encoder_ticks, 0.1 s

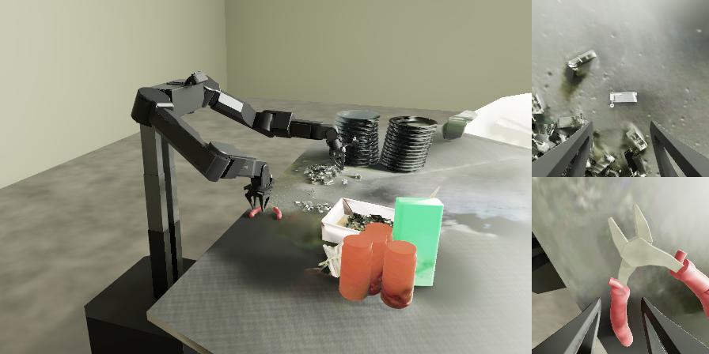R joints -66 22 104 -95 -66 -5 71, 366 -38 18, 1 -1 -100, 97 -25 2, 44. L joints 53 -34 -41 51 51 14 -70, 610 408 85, 33 6 -94, 18 -98 0, 63. Camera 994 -1665 787, -32 88 -34, 94 34 0
1294,2293,3233,969,1301,1990,2851,44,2652,1659,1587,2630,2625,2203,1253,63

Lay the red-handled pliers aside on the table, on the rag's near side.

1294,2293,3233,969,1301,1990,2851,41,2652,1659,1587,2630,2625,2203,1253,64
